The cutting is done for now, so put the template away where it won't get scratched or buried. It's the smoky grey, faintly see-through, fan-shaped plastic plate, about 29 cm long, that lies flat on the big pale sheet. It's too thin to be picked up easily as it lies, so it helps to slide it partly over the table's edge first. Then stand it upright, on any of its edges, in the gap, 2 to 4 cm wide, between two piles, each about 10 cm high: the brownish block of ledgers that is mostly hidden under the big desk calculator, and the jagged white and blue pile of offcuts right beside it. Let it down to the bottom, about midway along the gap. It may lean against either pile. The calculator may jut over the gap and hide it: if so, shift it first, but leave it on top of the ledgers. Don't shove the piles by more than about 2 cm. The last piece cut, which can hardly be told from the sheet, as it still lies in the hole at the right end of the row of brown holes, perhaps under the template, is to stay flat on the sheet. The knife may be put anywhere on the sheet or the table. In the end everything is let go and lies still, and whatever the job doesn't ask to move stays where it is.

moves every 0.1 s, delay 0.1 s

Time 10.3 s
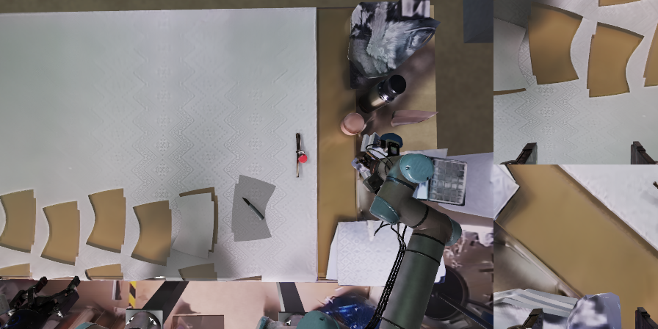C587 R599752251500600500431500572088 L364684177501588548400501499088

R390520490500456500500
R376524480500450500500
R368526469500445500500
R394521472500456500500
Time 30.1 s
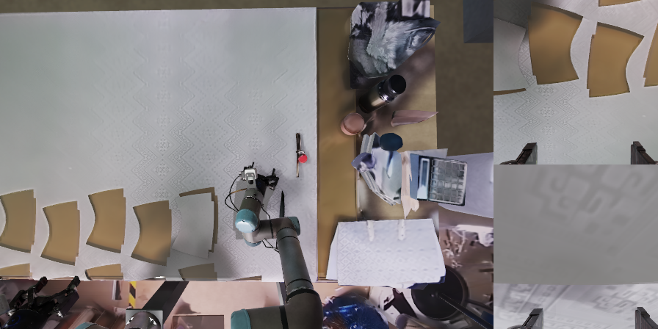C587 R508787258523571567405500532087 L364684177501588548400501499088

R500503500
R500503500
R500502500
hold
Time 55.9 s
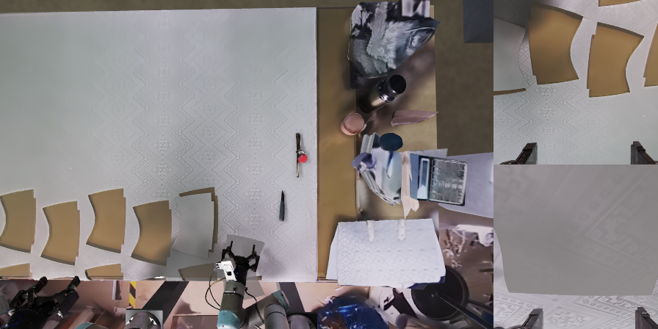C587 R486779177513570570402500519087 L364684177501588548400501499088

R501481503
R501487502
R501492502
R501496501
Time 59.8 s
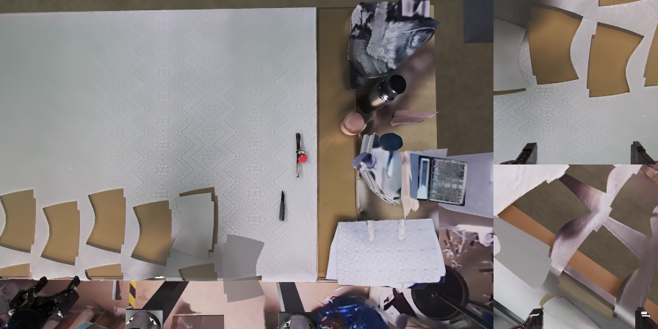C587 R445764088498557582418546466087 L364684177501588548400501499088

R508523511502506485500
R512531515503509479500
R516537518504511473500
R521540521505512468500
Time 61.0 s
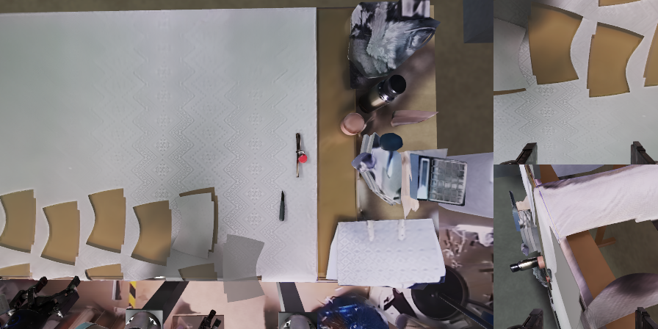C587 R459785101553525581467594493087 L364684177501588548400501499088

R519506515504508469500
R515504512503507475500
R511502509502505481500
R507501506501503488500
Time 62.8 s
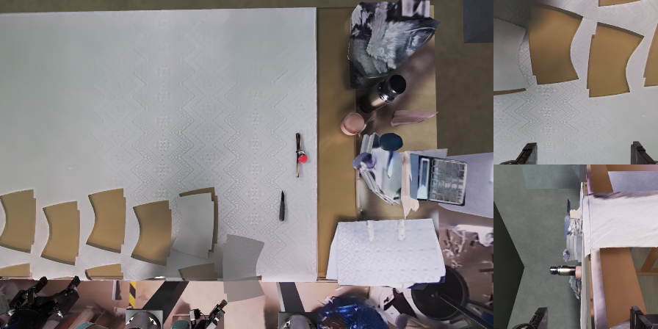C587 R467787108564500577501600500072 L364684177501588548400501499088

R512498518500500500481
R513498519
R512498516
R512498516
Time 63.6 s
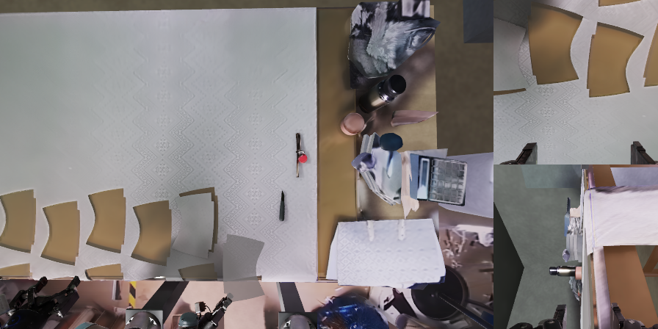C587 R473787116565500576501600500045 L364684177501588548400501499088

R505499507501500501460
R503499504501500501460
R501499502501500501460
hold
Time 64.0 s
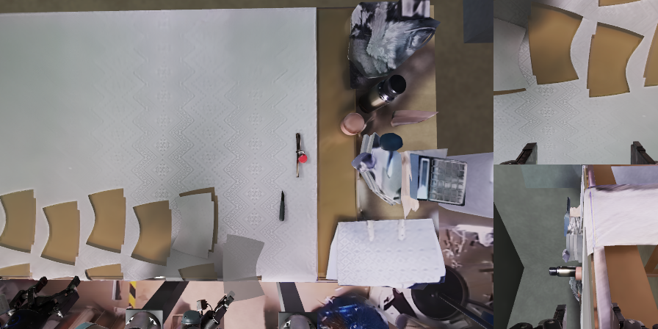C587 R474787118565500576501600500041 L364684177501588548400501499088

R499499501500499500463
R499499501500499500478
R499499501500499500493
R500499500500500500495
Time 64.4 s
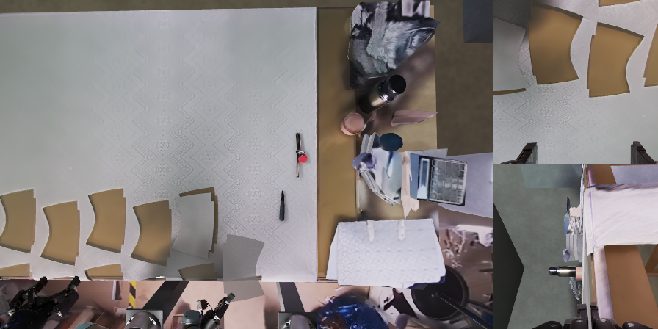C587 R474787118564500576500600500004 L364684177501588548400501499088

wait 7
R499494501
R499488501
R498482501
R498480501
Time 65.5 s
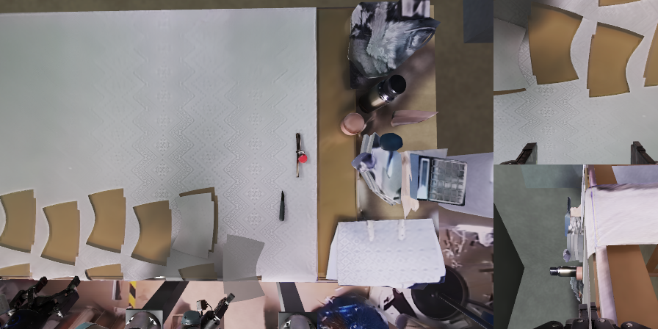C587 R474786118565500576500600500003 L364684177501588548400501499088

R497479502
R495479503
R493478503
R491478504
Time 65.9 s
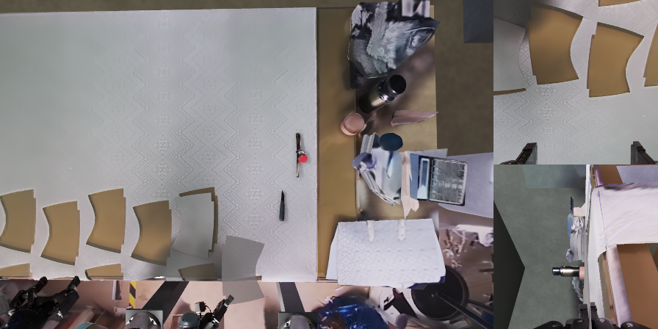C587 R474781119565500576501600500003 L364684177501588548400501499088

R490478505
R491479505
R490479505
R490479505
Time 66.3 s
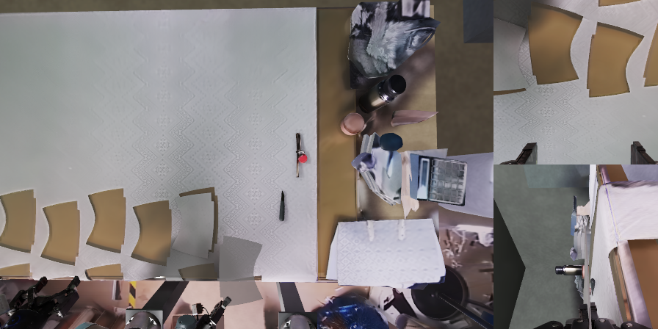C587 R471775120565500576501600500003 L364684177501588548400501499088

R489479505
R490481505
R492486504
R495491503
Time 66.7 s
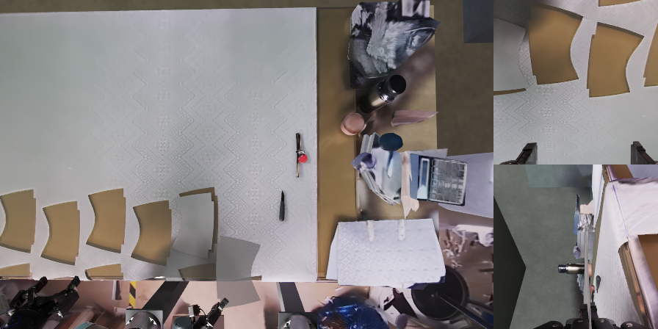C587 R469771120565500576501600500003 L364684177501588548400501499088

R497495502
R498497501
R499498501
hold
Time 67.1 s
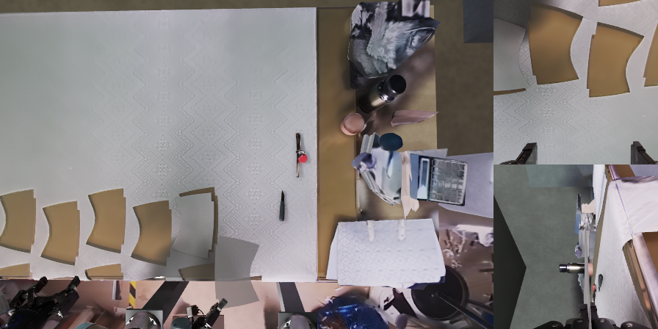C587 R468769121565500576501600500003 L364684177501588548400501499088

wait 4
R501500501
R503497505499504501497
R507493511498508502497
R512487518496514503497
R518482526494520505497
R523476533492526507497
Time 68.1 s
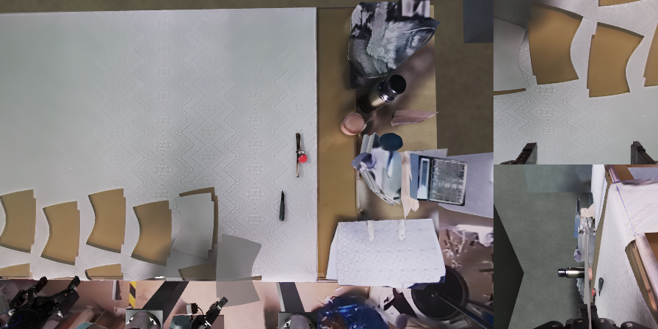C587 R469767124569502573499600499003 L364684177501588548400501499088

R530471539490531510497
R536467544488536513497
R542463547487539516497
R547460550486542520497
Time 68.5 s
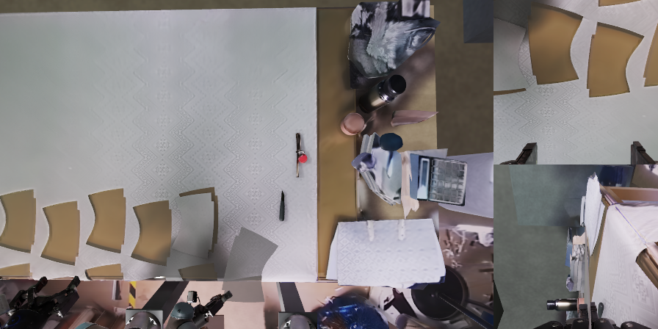C587 R476760133584512553491599492003 L364684177501588548400501499088

R553457552485544524497
R557454553486544528497
R562450553487544532497
R566446553489542536497
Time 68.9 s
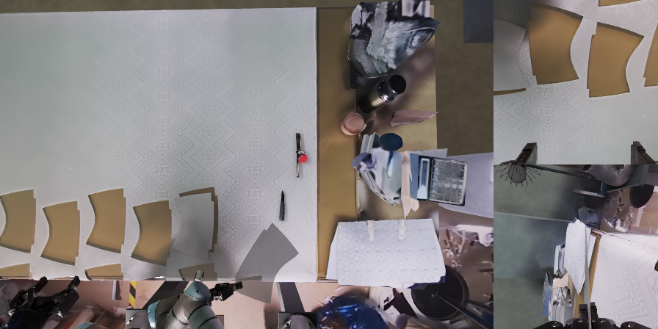C587 R487750146593533517469594487003 L364684177501588548400501499088

R570442552493540540497
R574438551497537543497
R577433548503533544497
R581428546509529544497
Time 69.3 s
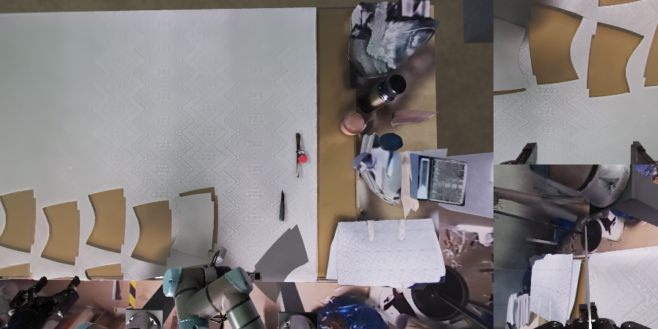C587 R503736159578560483438579495003 L364684177501588548400501499088

R584423541515525542497
R587418536520521539497
R589413530525517535497
R568432520521511525497
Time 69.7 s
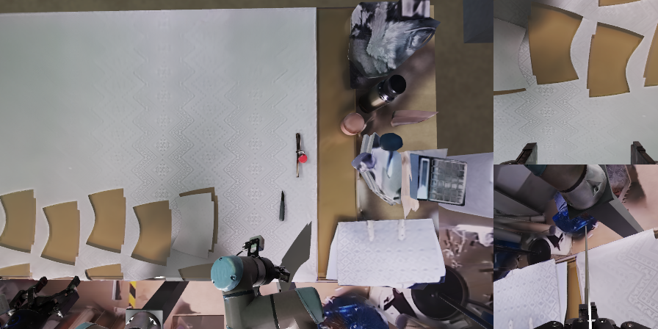C587 R523718170546585474416551518003 L364684177501588548400501499088

R567429515524509520497
R567426509526506516497
R571418503529505513497
R572412497532504509497
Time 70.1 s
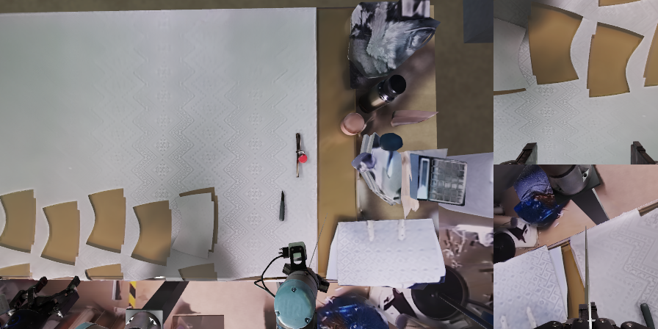C587 R540701175526596489410528534003 L364684177501588548400501499088

R570410491532503504497
R564411486531502500497
R556415482528501496497
R547422480525500493497
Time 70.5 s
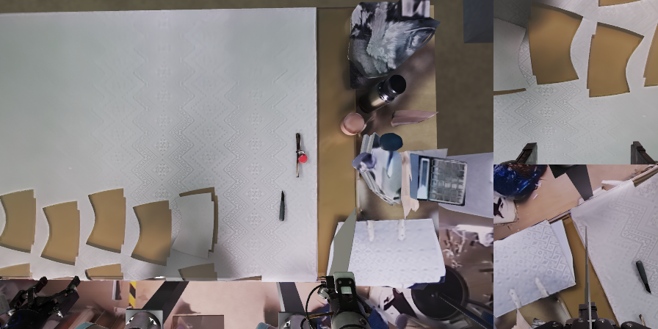C587 R557680174519597513410512542003 L364684177501588548400501499088

R538431479521500492497
R530441481518500491497
R522453484514500492497
R515466488510500494497
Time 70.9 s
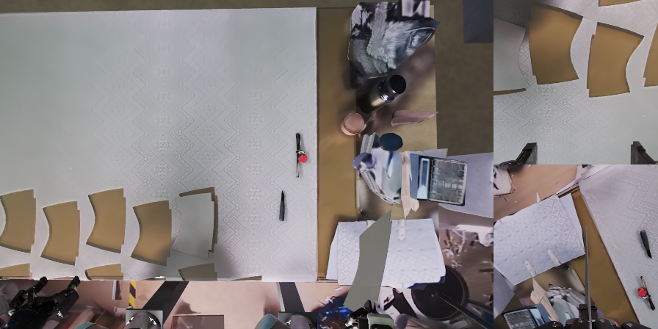C587 R568663169524592531411509544003 L364684177501588548400501499088

R509479493506500496497
R505488496503499498497
R503494499
R501497500
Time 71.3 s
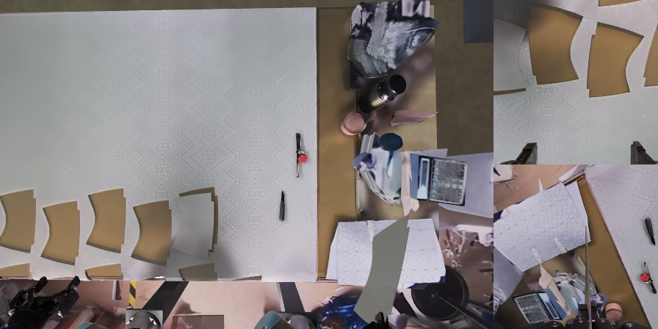C587 R570656167528589537411509545003 L364684177501588548400501499088

hold
hold
R505502507501499500497
R518511525502496502497
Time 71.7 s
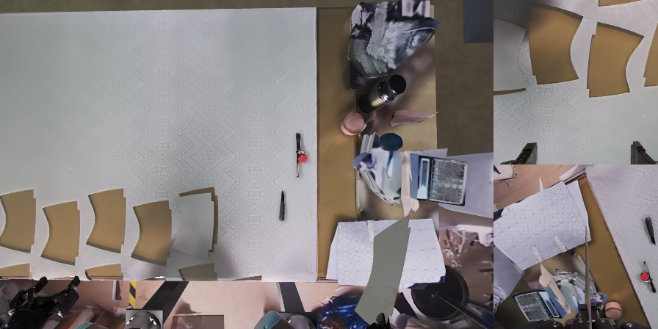C587 R571656167528588537411509544003 L364684177501588548400501499088

R540524549504491504497
R566542575506486506497
R593560594509481507497
R580552577508484505497
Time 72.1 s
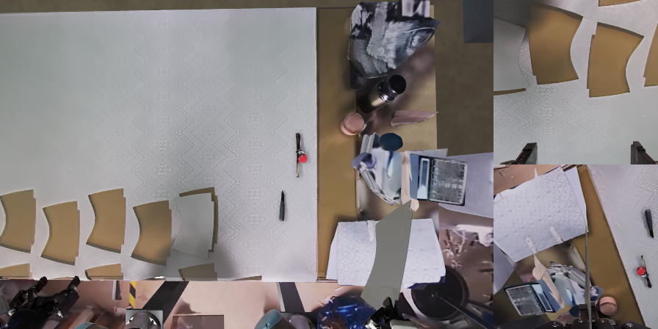C587 R578660177523588542408506538003 L364684177501588548400501499088

R597566580511481505497
R573551556509486503497
R592565559512483503497
R608579556516481501497
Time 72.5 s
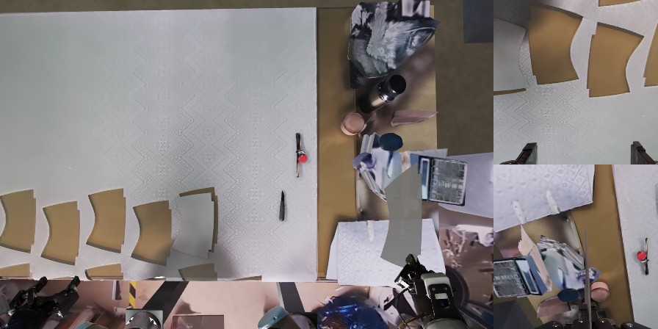C587 R599674197512585551403499525003 L364684177501588548400501499088

R590566543514485501497
R600576537517483499497
R600580527519484497497
R578564518516488497497
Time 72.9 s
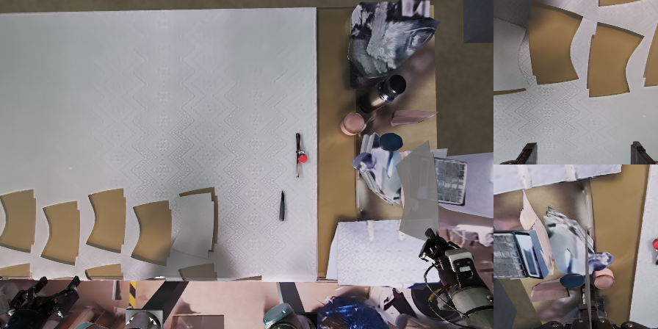C587 R622691209503578562401496510003 L364684177501588548400501499088

R576565510516488496497
R565558504515490496497
R552548500512492496497
R536535499509495497497
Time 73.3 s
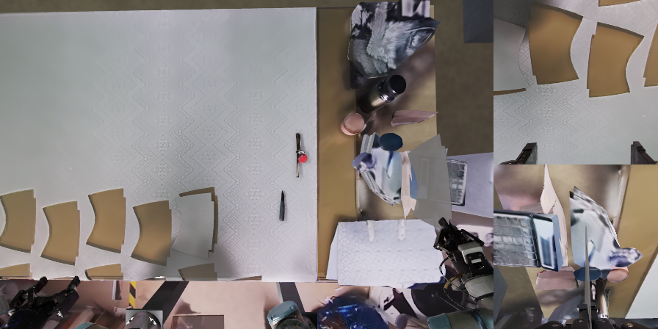C587 R641706213498569573400498499003 L364684177501588548400501499088

R521522499506497498497
R511513499503499499497
R505508500
R502505500
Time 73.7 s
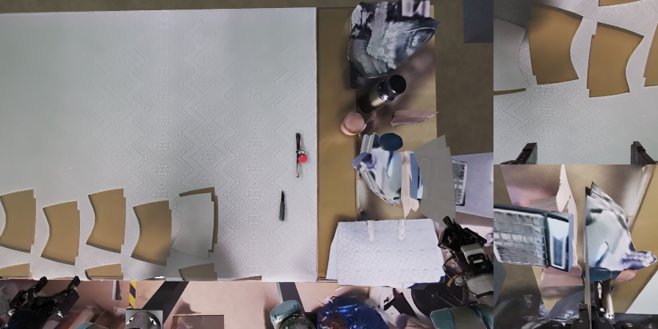C587 R648712213497564577400500496003 L364684177501588548400501499088

R500504500
R500503500
hold
hold
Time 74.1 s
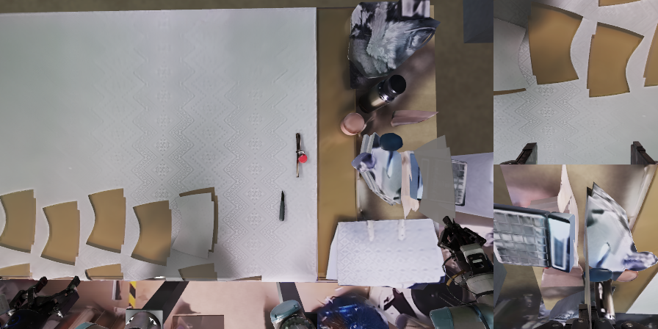C587 R649713213497564577400500496003 L364684177501588548400501499088

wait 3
R500505500
R501511500
R501517500
R502521500500501500497
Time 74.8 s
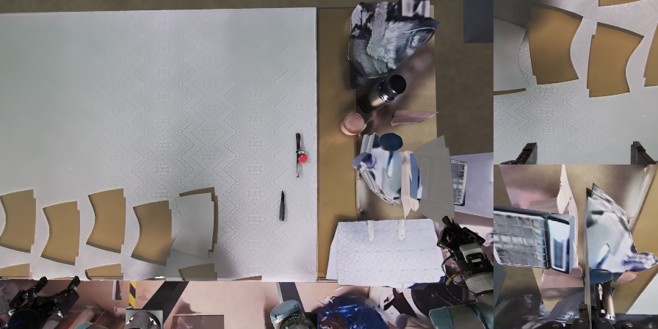C587 R649714213497564577400500496003 L364684177501588548400501499088

R502519500
R502520500
R502521500
R502523500
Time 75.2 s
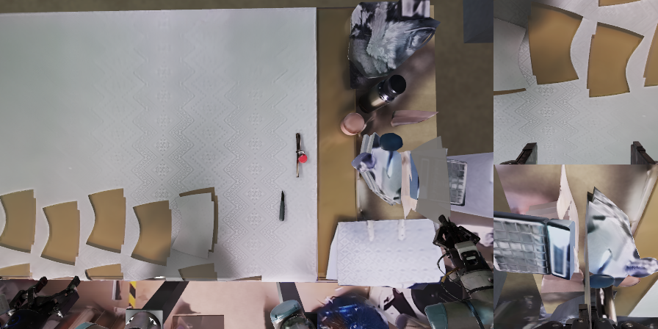C587 R649719213497564577400500497003 L364684177501588548400501499088

R501524500
R501525500
R501525499500501500497
R501525499
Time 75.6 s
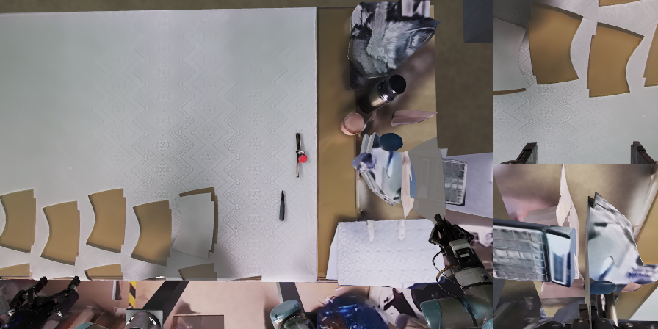C587 R649725213497564577400500497003 L364684177501588548400501499088

R501520499
R501520500
R501521500
R501522500
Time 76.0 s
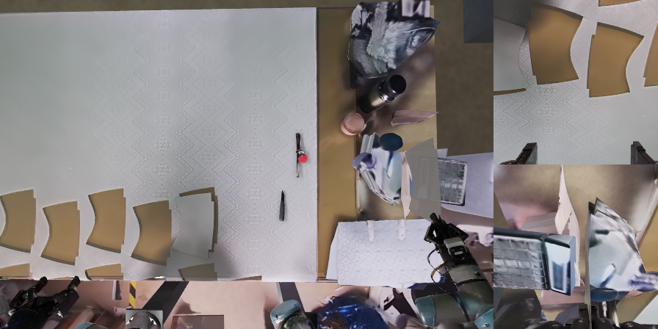C587 R649730213498564577400500498003 L364684177501588548400501499088

R501524500
R501524500
R501525500
R500525500
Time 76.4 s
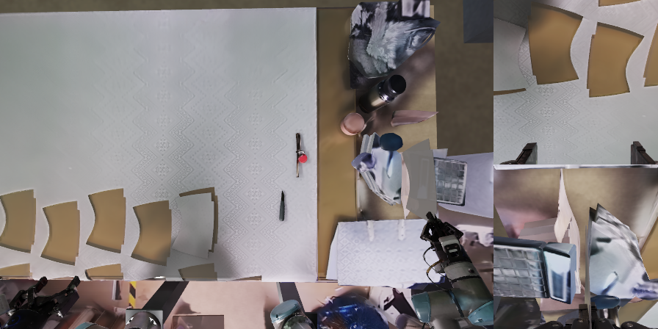C587 R650736213498564577400500498003 L364684177501588548400501499088

R501525500
R501524500
R501523500500500501497
R501521499
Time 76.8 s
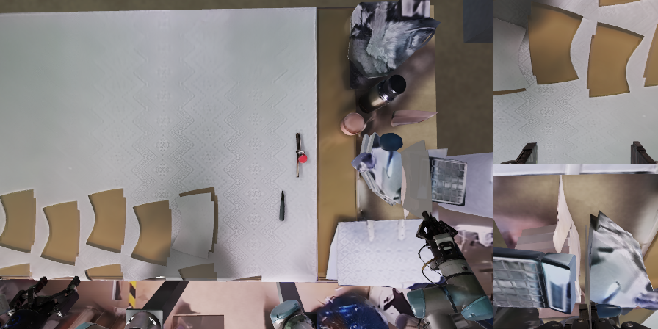C587 R650741213498564577400500498003 L364684177501588548400501499088

R502519499
R502518499
R501513500
R501512500
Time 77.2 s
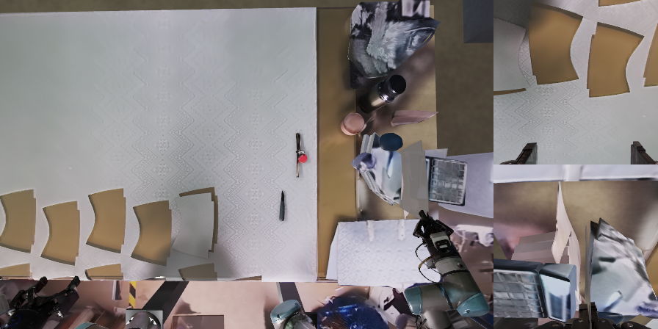C587 R650746213498564577400499498003 L364684177501588548400501499088

R501511500500500501497
R501511500
R502510500
R502510500
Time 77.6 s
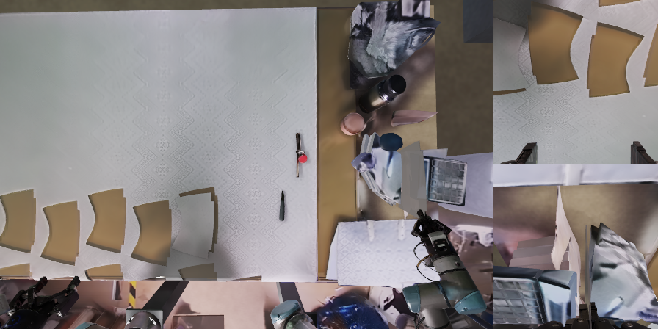C587 R650749213497564577400498498003 L364684177501588548400501499088

R502509500
R501508500
R501507500500500501497
R501507500
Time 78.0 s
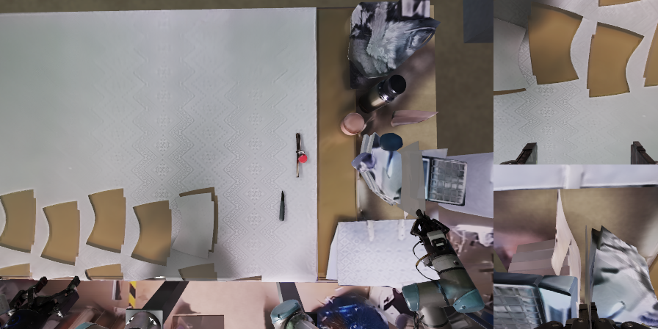C587 R650751213497564577400498498003 L364684177501588548400501499088

R501506500
R501505500
R501504500
R501503500
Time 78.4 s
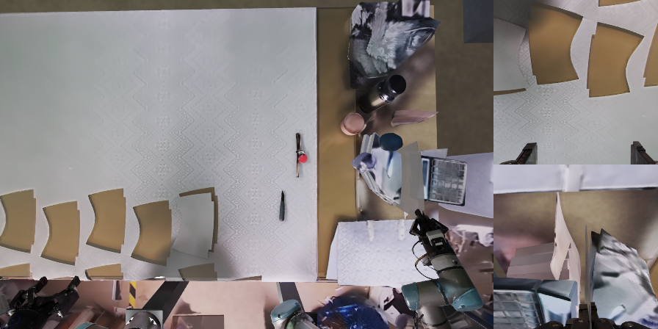C587 R650753213496564576400497498003 L364684177501588548400501499088

R501503500
R501503500
R500504500
R500504500
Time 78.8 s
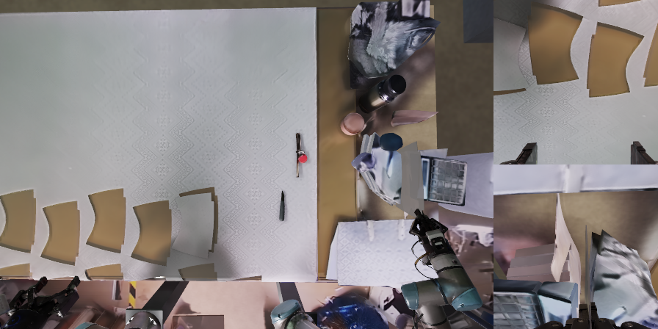C587 R651754213496564576400497498003 L364684177501588548400501499088

R500503500
R500503500
R500503500
R500503500
